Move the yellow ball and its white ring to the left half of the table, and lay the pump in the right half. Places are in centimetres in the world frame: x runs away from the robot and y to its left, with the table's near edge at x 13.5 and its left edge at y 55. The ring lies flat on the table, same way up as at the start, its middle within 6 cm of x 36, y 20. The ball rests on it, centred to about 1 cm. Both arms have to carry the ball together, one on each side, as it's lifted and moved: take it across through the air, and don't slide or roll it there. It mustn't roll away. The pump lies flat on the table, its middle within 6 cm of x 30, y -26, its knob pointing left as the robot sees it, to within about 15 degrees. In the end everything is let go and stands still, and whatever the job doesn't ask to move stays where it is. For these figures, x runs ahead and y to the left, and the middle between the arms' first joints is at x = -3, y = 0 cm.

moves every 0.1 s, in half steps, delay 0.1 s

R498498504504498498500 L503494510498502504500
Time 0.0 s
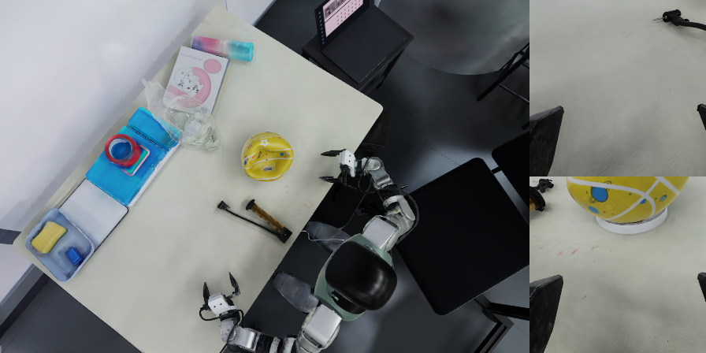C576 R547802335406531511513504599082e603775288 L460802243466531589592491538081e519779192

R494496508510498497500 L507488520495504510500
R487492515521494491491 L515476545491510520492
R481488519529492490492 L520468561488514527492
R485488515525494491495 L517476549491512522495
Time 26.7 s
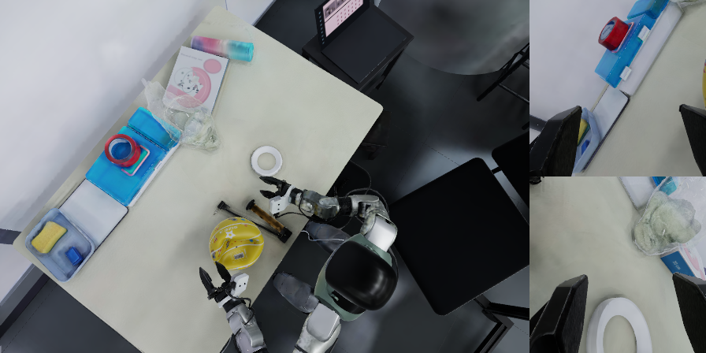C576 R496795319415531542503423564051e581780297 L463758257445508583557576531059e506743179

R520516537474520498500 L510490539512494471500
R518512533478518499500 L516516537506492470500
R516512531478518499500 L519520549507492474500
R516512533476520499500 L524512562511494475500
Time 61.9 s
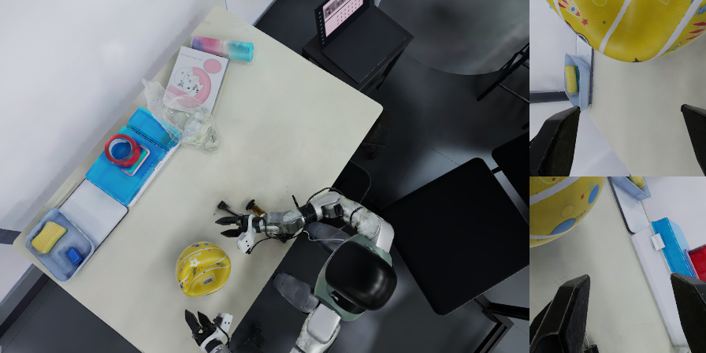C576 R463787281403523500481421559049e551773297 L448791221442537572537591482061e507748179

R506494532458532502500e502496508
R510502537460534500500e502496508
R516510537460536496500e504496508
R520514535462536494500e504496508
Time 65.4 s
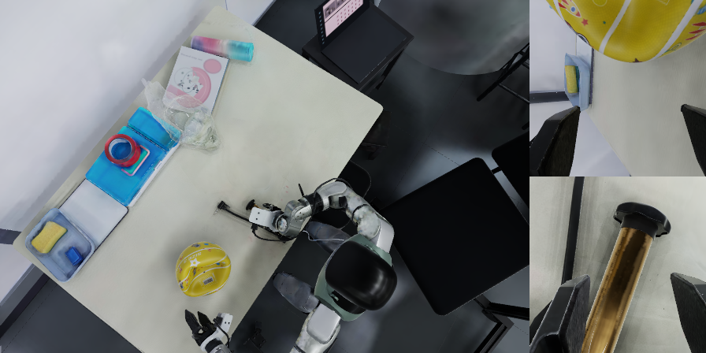C576 R495808296454581536525473593049e555770303 L448791221442537572537591482061e507748179

R498550504
R500546502
R502530498
R502518498
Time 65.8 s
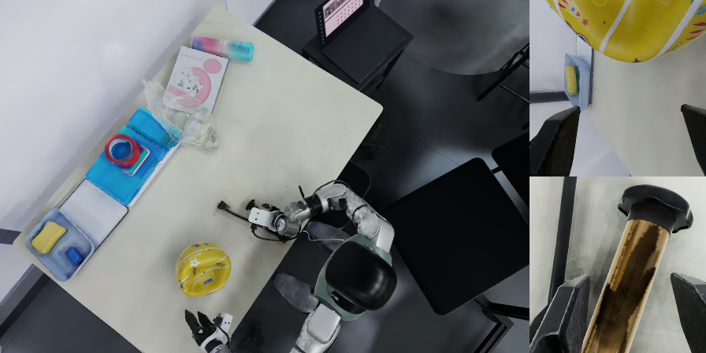C576 R495815297454581537525472593049e555771302 L448791221442537572537591482061e507748179

R500508496500498500477
R500506496500498500477
R502506496500498500487
R502506496
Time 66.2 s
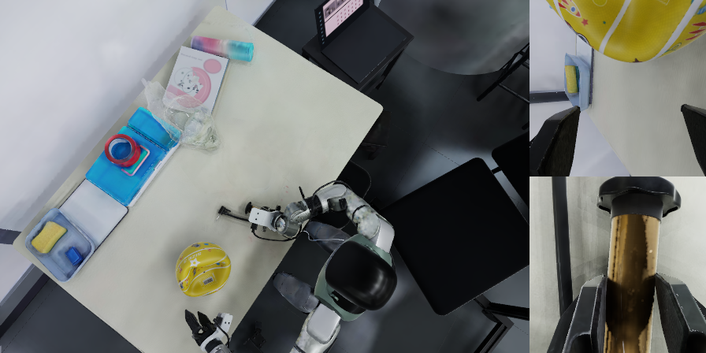C576 R495816297454580537525472593028e556772302 L448791221442537572537591482061e507748179

R502504496
R502504496
R502504496498500500472
R502504498500500500472
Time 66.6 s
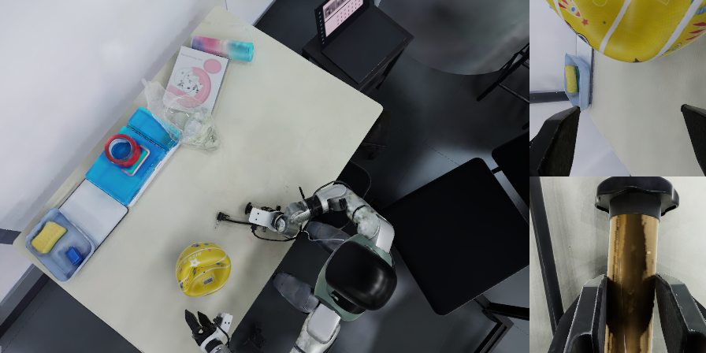C576 R495816297453580537525472593026e556772302 L448791221442537572537591482061e507748179

R502502498500500500474
R502502498500500498474
R502502498500500498474
R502490500
R502476502
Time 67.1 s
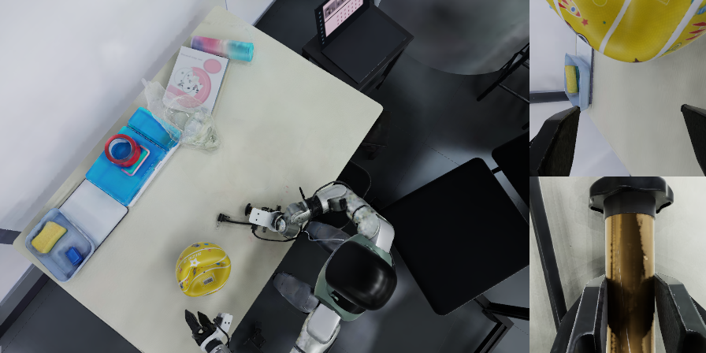C576 R495816297453580538525471592026e556772302 L448791221442537572537591482061e507748179

R500464500
R494452504
R490460503
R492474504
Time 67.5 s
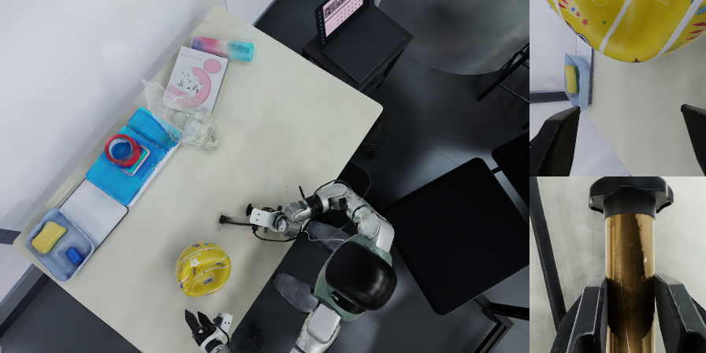C576 R496812296455581537523471593026e555771303 L448791221442537572537591482061e507748179

R492484506
R492486508
R492486508
R492486508
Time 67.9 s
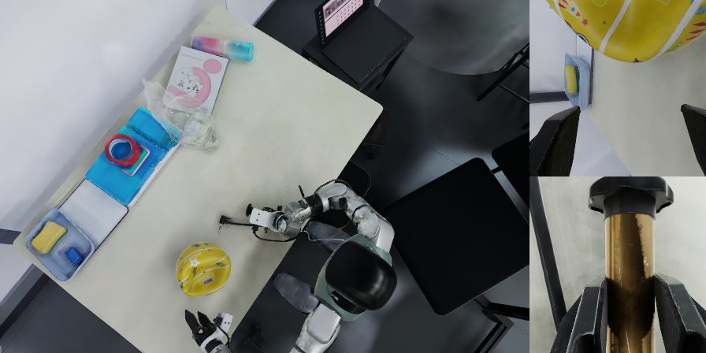C576 R496811296455581537524471593026e555771303 L448791221442537572537591482061e507748179

R492490504
R496494504
R498496502
hold
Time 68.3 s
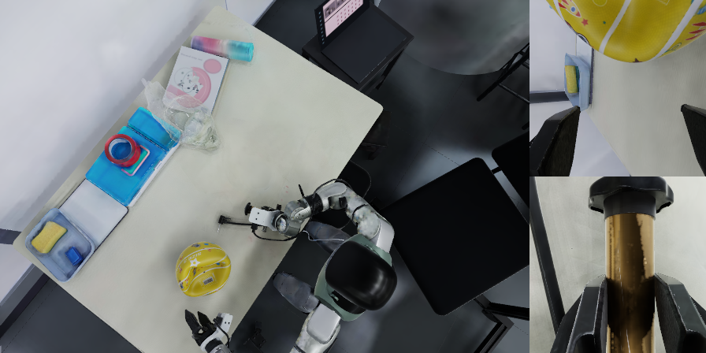C576 R495810297454580537524471593026e555770304 L448791221442537572537591482061e507748179

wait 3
R504498506500494500490
R507498512500488500490
R517496525500476500490
R524494531498466500490
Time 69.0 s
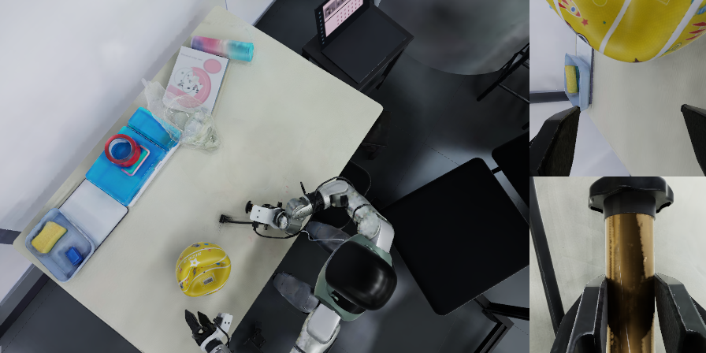C576 R497810299452581534520472594026e558768307 L448791221442537572537591482061e507748179

R530492542500458500490
R532494538500454500490
R532494538500452500490
R532494540500452500490
